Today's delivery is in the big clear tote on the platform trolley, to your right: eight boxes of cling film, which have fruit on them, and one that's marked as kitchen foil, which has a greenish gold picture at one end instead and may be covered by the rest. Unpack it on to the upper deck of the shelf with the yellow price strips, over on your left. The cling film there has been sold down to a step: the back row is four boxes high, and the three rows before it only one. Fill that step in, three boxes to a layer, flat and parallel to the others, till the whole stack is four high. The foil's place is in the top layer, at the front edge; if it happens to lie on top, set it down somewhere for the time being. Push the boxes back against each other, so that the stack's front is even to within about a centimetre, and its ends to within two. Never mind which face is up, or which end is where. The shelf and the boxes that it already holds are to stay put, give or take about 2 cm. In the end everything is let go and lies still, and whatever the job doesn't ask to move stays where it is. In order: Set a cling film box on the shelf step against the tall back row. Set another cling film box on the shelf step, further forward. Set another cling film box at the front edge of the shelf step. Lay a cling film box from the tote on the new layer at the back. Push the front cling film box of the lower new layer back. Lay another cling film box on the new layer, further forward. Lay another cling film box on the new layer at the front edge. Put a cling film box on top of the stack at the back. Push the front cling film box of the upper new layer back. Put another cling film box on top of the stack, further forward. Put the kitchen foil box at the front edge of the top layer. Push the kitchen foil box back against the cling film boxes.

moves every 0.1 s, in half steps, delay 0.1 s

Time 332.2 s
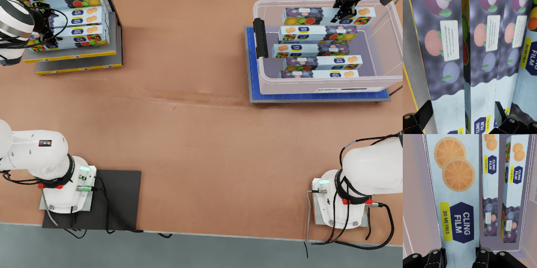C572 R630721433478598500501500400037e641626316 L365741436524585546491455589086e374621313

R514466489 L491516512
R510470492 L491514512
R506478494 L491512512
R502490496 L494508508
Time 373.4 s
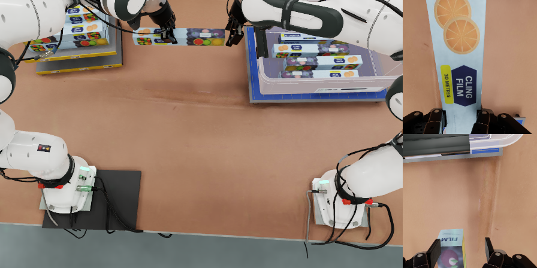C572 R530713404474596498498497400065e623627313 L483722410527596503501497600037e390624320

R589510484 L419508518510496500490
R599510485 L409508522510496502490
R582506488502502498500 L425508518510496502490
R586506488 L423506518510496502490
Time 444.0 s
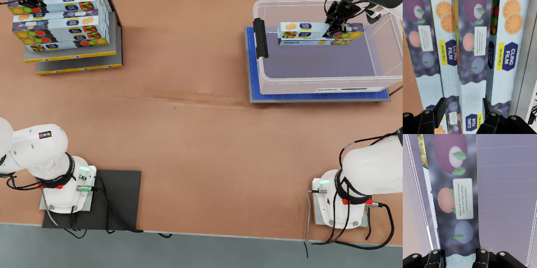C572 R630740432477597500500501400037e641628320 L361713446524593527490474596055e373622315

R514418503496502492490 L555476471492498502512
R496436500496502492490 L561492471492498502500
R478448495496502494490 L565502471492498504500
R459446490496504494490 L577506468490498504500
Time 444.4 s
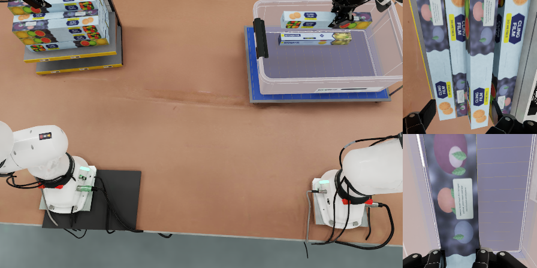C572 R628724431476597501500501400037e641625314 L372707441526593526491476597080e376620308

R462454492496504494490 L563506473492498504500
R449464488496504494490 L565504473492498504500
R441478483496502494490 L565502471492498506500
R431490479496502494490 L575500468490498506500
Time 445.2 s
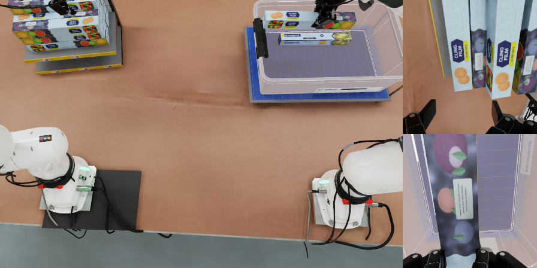C572 R609718425476597498501498400037e638623309 L396707434527594520494481598080e380620303

R445498485502506496490 L557502475492496506500
R441498487502506496490 L561500473492496506500
R437498485502506496490 L565500473492498506500
R427498483502506496490 L575500470492498506500
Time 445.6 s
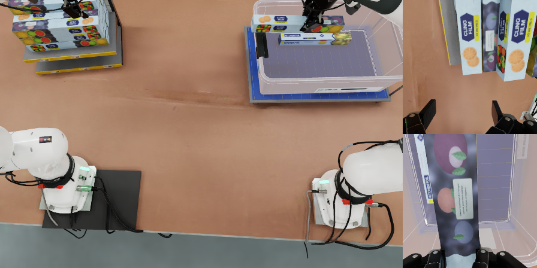C572 R598719421476597498500498400037e636623308 L407707430527595517495483598080e381620301

R439496489502504498490 L559500477494498506500
R437496487502504498490 L563500475494498506500
R435496487502506498490 L565500475492498506500
R425496484502506498490 L575500470492498506500
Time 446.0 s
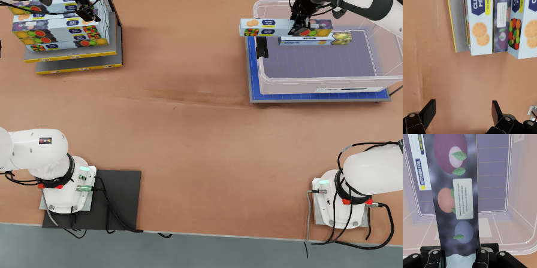C572 R587720418476597498501498400037e634623307 L419707426528595515497485599080e383620300

R437496489502506498490 L559500477494498506500
R433496487502506498490 L563498479494498506500
R431496487504506498490 L565496479494498506500
R423496488504506498490 L577496476492498504500
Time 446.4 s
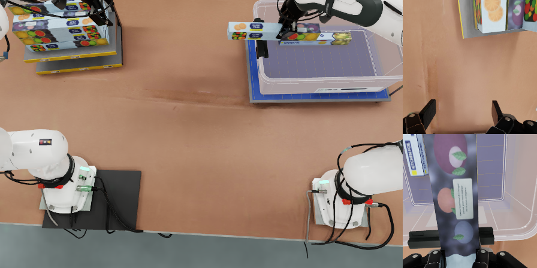C572 R577720414476597498500498400037e632623306 L428708422528595512498488599080e384620299

R437496491 L563494483494498504500
R434498491 L567494485494498504500
R432498493502504498490 L571494487492498504500
R422500492 L581494484492498504500
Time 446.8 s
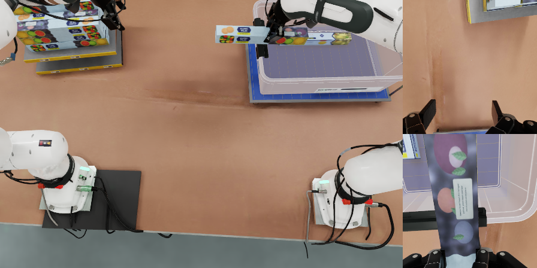C572 R566720410475597498500498400037e631623305 L439708417527596510500490599080e385620298

R436502499 L570496491492498504500
R430504501 L574498494492498504500
R426508504502504498490 L578502496492498504500
R414510504 L588504494490500504500
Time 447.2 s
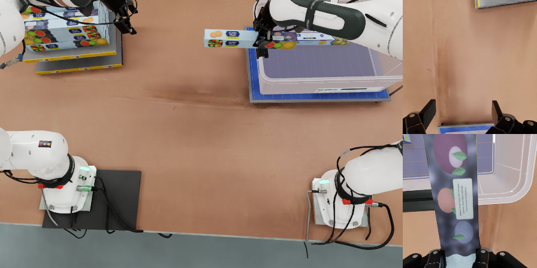C572 R554719405474597498499498400037e629623305 L451707412528596508500492600080e386620298

R426508512 L572504501492500504500
R421508514 L574504500492500506500
R415506518 L576504500492500506500
R403506519502506500490 L586502498492500506500
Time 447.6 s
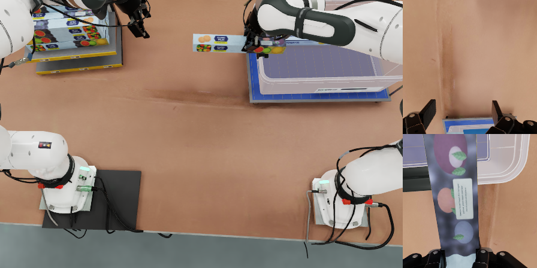C572 R544720401474597499499498400037e627623306 L463707408528596505502494600080e387620301

R415506522 L574502502492500506500
R413506526 L576506502492500504500
R413508530 L580510504492500504500
R405506533 L588514502492500504500
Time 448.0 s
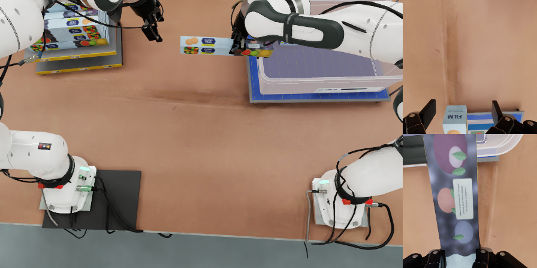C572 R533721399474596499498499400037e624625309 L474707404528596502503497600080e388621305

R417506532 L574512506494500504500
R420508534 L577524512496498504500
R426508536 L577536518
R428508537 L581544522
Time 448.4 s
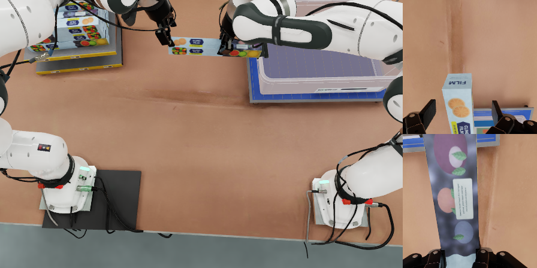C572 R523721398473596499498499400037e620627314 L484710401527596499505500600080e390622311

R440508535 L569536523
R450508534 L563534525
R457506532 L553530529
R463504532 L549526530
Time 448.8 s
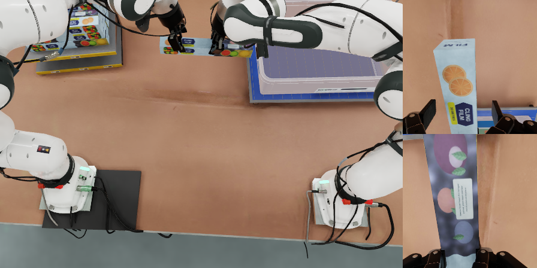C572 R515722399473596499498499400037e617630317 L492716400526596498505501600080e392624318

R467504530 L545522528
R471504527 L541518526
R479506527 L537514526
R483506527500502494490 L533512528
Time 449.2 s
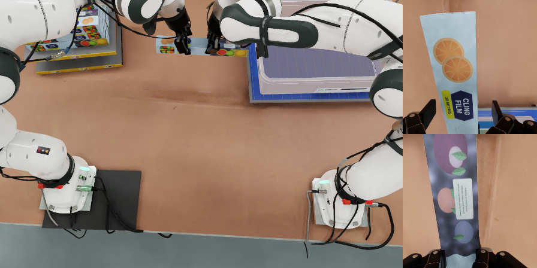C572 R513722400472596500498499400037e616631319 L496720400526597498505501600080e393625322

R487506527500502494490 L531510529
R489504527500504494490 L531510527
R489504525500504496490 L531510527
R489504525500504496490 L527508527
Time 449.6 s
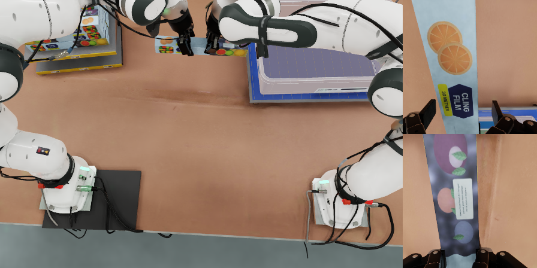C572 R512722400473596499499499400037e616632320 L499722400526597498505501600080e394626325

R487502523 L523504527
R487496521 L519502529
R491492516 L517500529
R496488510 L515500523
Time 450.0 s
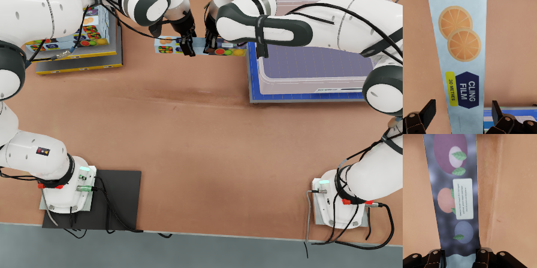C572 R511724402475597499497498400037e614634322 L500723401526597498504500600080e395627327

R500488504 L513500515
R504492500 L506500508
R504496496
R506498496 L496498498
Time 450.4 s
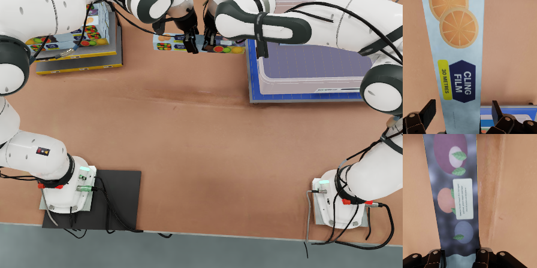C572 R510723403474597499497499400037e614634323 L503723404526597499503500600080e395629330

R506500496 L492498496
R506500496 L492498496
R506500496 L492498496
R506500496 L492498496
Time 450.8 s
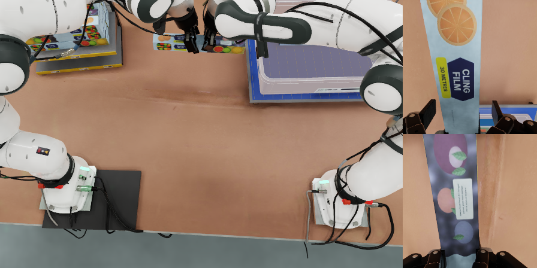C572 R510723403474597499497499400037e614634323 L503723404526596499503500600080e395629330

R506500496 L492498496
R506500496 L492498496
R506498496 L492500496
R506498496 L492500496
R504498498 L492500496
L494498496
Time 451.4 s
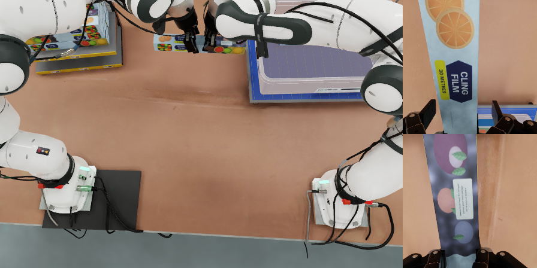C572 R510723403474597499497499400037e614634323 L503723404526596499503500600080e395629330

L496498498
hold
hold
hold
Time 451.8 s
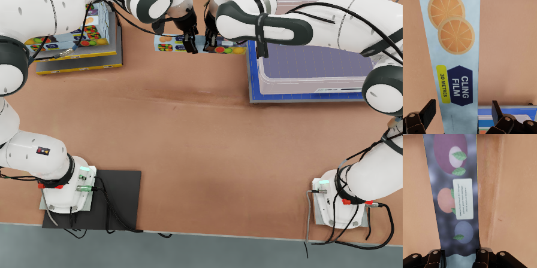C572 R511723403475597500497499400037e614633322 L502722403526597499503500600080e395628329

R496500502
R496500502
R496500502 L500502500500500500460
R496500502 L500500500500500500460
L500500500500500500460
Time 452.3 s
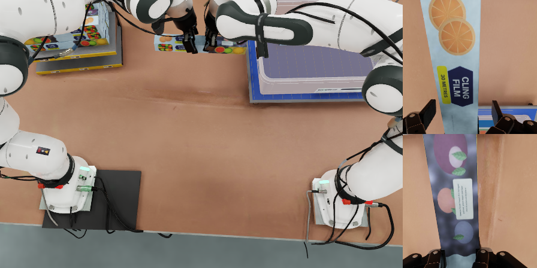C572 R511723403475597500497499400037e614633322 L502723403526597499503500600072e395628329

L502500500500500500460
L502500500500500500460
L502500502500500500460
L502500502500500500463
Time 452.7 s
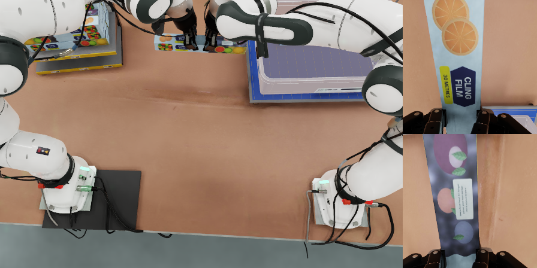C572 R511723403475597500497499400037e614633322 L502723403525597499503500600037e395628329

L502500502500500500463
L502500502500500500463
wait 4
R496500498500500500540
R496500498500500500540
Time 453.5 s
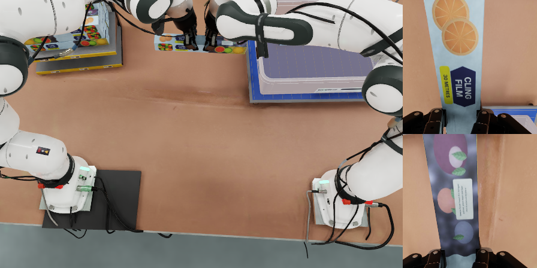C572 R511723403475597500497499400037e614633322 L502723403525597499503500600037e395628329

R498500498500500500540
R498502500498500500531
R502502502498500500519 L504500500
R502502504498500500507 L506498500
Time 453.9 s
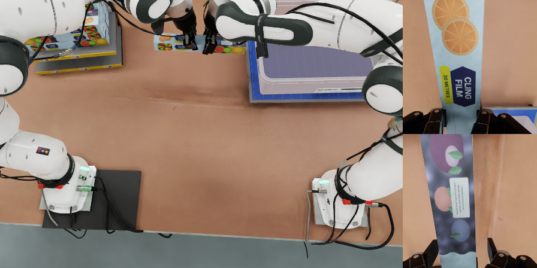C572 R510722402474597500497499400075e614633322 L502723403525597499503500600037e395628329

R502502504 L504498500
R502502504
R502502504
R502502502
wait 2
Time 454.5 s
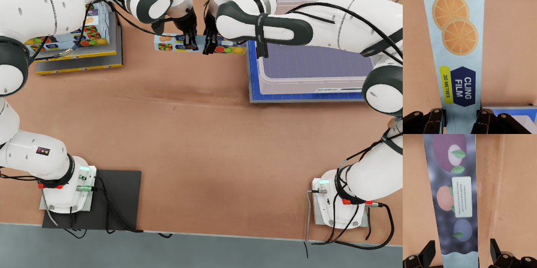C572 R510722403474597500497499400078e614633322 L502723403525597499503500600037e395628329

hold
R520484499 L482500507
R540464498 L463498512502498498490
R566452503502498498486 L439496517
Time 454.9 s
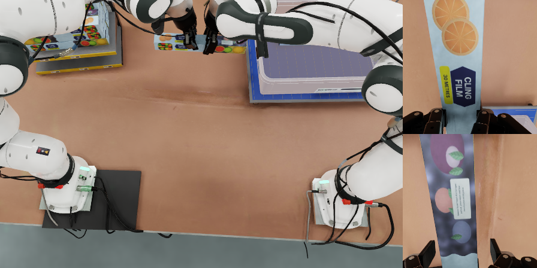C572 R511723403474597499497498400078e614634322 L502722404525597500503500600037e395628329

R588444504502498498486 L419492518506498498490
R602442501504498498487 L407488514508498498490
R610460505 L400484511508498498490
R614482507504498496500 L398482507510498498490
